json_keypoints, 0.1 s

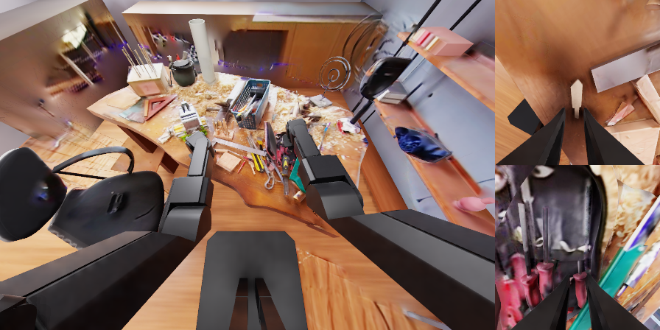R 644 -215 23, 7 -26 -96, 6 -96 27, 21. L 566 224 12, 3 2 -100, 71 -70 1, 24. Base. Camera 216 24 596, 50 0 -87, 0 -100 0
{"right": {"points": [635.4, -183.5, 138.4, 642.2, -195.1, 17.3, 644.8, -234.8, 28.3]}, "left": {"points": [562.2, 221.7, 132.4, 581.7, 208.9, 12.7, 550.6, 239.4, 12.3]}, "base": [0.0, 0.0, 0.000]}

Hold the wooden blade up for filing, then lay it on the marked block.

{"right": {"points": [635.4, -183.5, 138.5, 642.2, -195.8, 17.7, 644.7, -234.0, 28.3]}, "left": {"points": [562.3, 221.3, 132.4, 581.1, 209.1, 12.7, 551.5, 238.3, 12.3]}, "base": [0.0, 0.0, 0.001]}
